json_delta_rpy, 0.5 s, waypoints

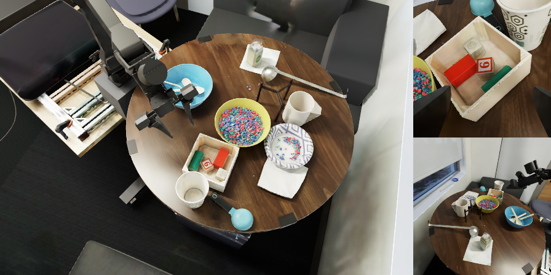R 379 -47 147, 74 -6 -67, -32 -91 -27, 65. Camera 702 -289 872, -31 33 -89, 74 68 0

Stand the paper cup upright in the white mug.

{"arm": {"position": {"x": 75.2, "y": -77.8, "z": -9.5}, "rotation": {"roll": -21.0, "pitch": -13.4, "yaw": 4.1}, "grip": 1.00}}
